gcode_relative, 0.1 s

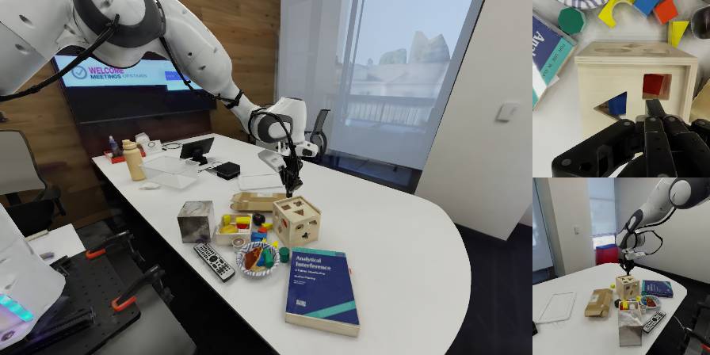R 689 -173 198, 2 1 -100, 43 90 2, 0. Camera 112 -532 592, 70 57 -43, 63 -78 -1

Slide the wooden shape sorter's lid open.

G91 G1 X-0.1 Y-0.4 Z-0.2 A0.0 B0.0 C0.1 S0.0
